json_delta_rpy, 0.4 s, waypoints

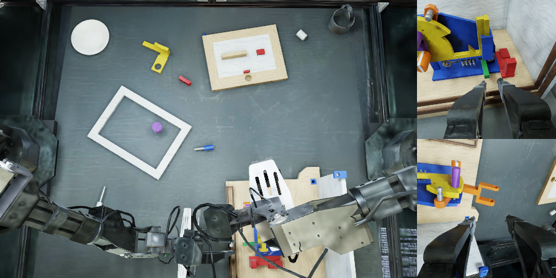R -77 -113 178, 33 -4 -94, 91 26 31, 37. L -196 -43 60, -7 -95 -31, -100 7 1, 13. Camera -122 3 857, 20 0 -98, 1 -100 0

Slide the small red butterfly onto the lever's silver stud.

{"right": {"position": {"x": 82.9, "y": 54.7, "z": -32.0}, "rotation": {"roll": 6.1, "pitch": 4.9, "yaw": -39.0}, "grip": 0.73}, "left": {"position": {"x": -0.4, "y": 20.4, "z": 17.2}, "rotation": {"roll": 1.4, "pitch": -3.1, "yaw": -2.4}, "grip": 0.19}}
